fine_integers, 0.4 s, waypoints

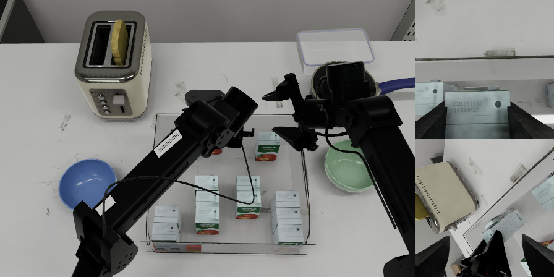R 438 -122 201, 42 67 -61, -54 -35 -76, 74. L 433 5 131, 52 2 -85, -2 -100 -4, 50. Camera -24 6 898, 50 1 -87, 0 -100 -1
43769,-12203,20127,-20390,9046,-1571,7355,43271,464,13091,-29951,384,-8393,4969

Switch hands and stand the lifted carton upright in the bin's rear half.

38893,-11919,18519,-21908,8260,-1770,7418,44309,246,8565,-30411,362,-7373,3873
